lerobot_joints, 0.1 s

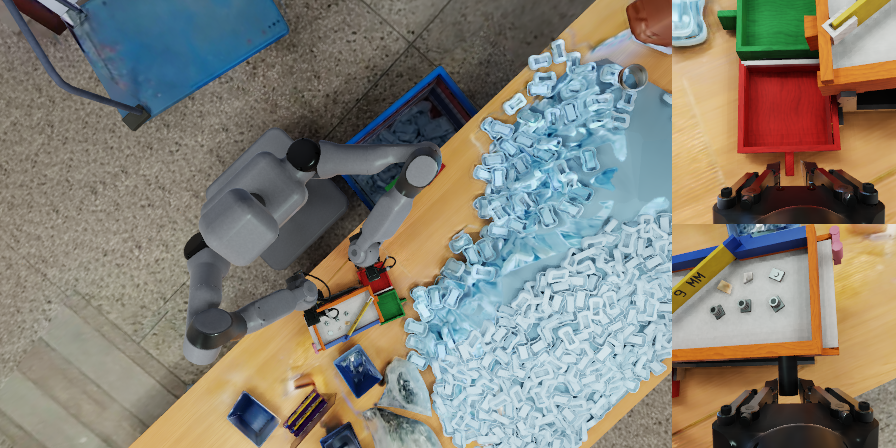R joints -92 -75 64 129 -150 7 41, 353 -113 131, 24 -9 -97, -36 -93 0, 20. L joints 133 47 -84 -122 -146 23 -51, 399 112 24, 24 -9 -97, -36 -93 0, 21. Camera 153 167 2011, 3 -2 -100, 69 72 1
{"right_j1.pos": -91.7, "right_j2.pos": -75.0, "right_j3.pos": 63.9, "right_j4.pos": 128.9, "right_j5.pos": -150.5, "right_j6.pos": 6.8, "right_j7.pos": 40.9, "right_grip.pos": 23, "left_j1.pos": 132.8, "left_j2.pos": 47.2, "left_j3.pos": -84.3, "left_j4.pos": -121.8, "left_j5.pos": -146.4, "left_j6.pos": 22.9, "left_j7.pos": -51.4, "left_grip.pos": 24}

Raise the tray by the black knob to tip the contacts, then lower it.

{"right_j1.pos": -91.3, "right_j2.pos": -75.0, "right_j3.pos": 64.2, "right_j4.pos": 128.5, "right_j5.pos": -150.2, "right_j6.pos": 6.6, "right_j7.pos": 41.3, "right_grip.pos": 0, "left_j1.pos": 132.8, "left_j2.pos": 47.2, "left_j3.pos": -84.3, "left_j4.pos": -121.8, "left_j5.pos": -146.4, "left_j6.pos": 22.9, "left_j7.pos": -51.4, "left_grip.pos": 25}
